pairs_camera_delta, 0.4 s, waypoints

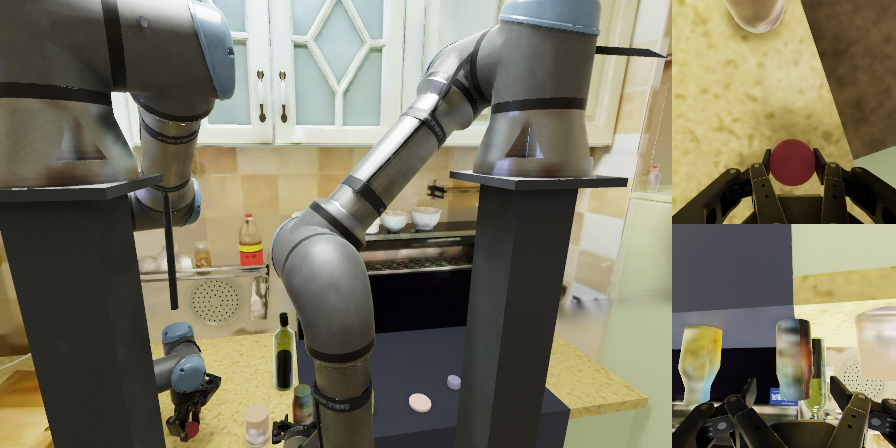R -89 530 897, -3 9 100, -100 1 -3, 88. L -412 584 923, 1 97 23, -19 22 -96, 54. Camera 815, 0 -97 -23

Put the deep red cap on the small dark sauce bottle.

R: rotation rx=-0.1 ry=+0.0 rz=+0.0 | L: position x=+109 y=-143 z=-25 rotation rx=+0.3 ry=-24.1 rz=-5.3 grip=-40
